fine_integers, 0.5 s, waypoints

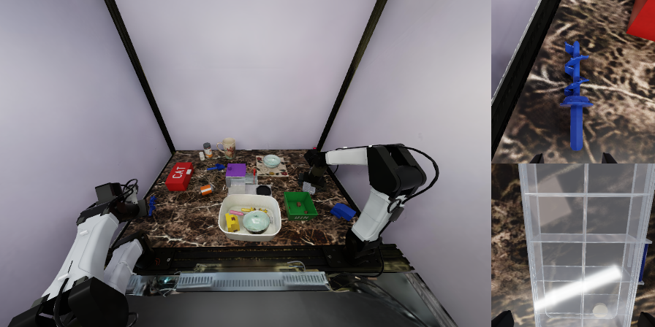R 330 -348 30, 12 -5 -99, -42 -91 -1, 91. L 173 479 81, 55 20 -81, 33 -94 -1, 42. Camera -170 14 643, 76 -1 -65, -1 -100 0
33002,-34800,2976,30433,-6633,2024,9075,17280,47859,8073,-28450,-4836,-9264,4181

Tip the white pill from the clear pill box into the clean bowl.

33051,-35278,2867,30315,-6476,2103,9113,17229,47955,8078,-28443,-4993,-9218,4164
